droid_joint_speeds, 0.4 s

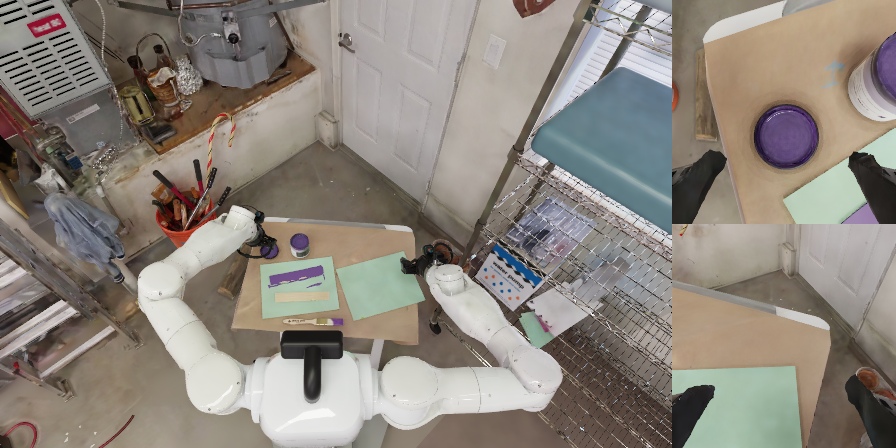R joints -17 -4 -1 -112 89 22 -11, 502 -305 163, 74 22 -64, 28 -96 0, 84. L joints -7 -46 27 -76 -110 49 10, 562 237 110, 32 -12 -94, -36 -93 0, 84. Camera -190 -49 1349, 56 1 -83, 4 -100 1

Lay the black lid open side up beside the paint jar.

done
